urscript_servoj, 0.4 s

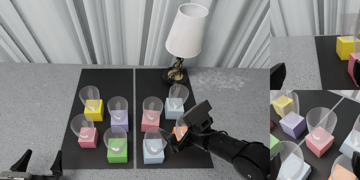R joints 31 55 -57 6 40 -4, 241 -124 206, 64 50 -58, 62 -79 1, 100. L joints -3 0 2 9 6 -11, 178 315 102, 100 -3 -3, -3 -100 -1, 100. Camera -22 4 699, 63 1 -77, 1 -100 0
servoj([0.5470, 0.9651, -0.9953, 0.0976, 0.6986, -0.0644]) # right
rq_move(0) # right
servoj([-0.0517, -0.0005, 0.0332, 0.1555, 0.0968, -0.1936]) # left
rq_move(0) # left

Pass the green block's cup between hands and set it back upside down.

servoj([0.8313, 1.2968, -1.3355, 0.1702, 0.8450, -0.1620]) # right
